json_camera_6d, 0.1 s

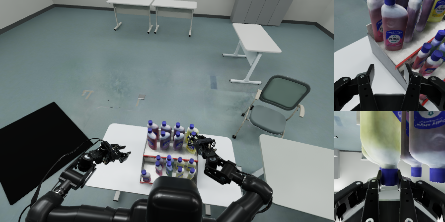R 183 162 1040, -22 -47 86, -97 15 -16, 30. L -259 253 979, 54 -1 84, 71 55 -45, 55. Camera 1223, 3 -65 -76
{"right": {"position": [0.183, 0.162, 1.040], "rotation": [0.054, 0.871, 0.489, -0.975, 0.152, -0.163], "gripper": 0.030}, "left": {"position": [-0.259, 0.253, 0.979], "rotation": [0.455, -0.836, -0.306, 0.707, 0.549, -0.446], "gripper": 0.055}}

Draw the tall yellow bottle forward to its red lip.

{"right": {"position": [0.182, 0.156, 1.030], "rotation": [0.051, 0.867, 0.496, -0.974, 0.152, -0.166], "gripper": 0.010}, "left": {"position": [-0.259, 0.253, 0.979], "rotation": [0.455, -0.836, -0.307, 0.707, 0.549, -0.446], "gripper": 0.054}}
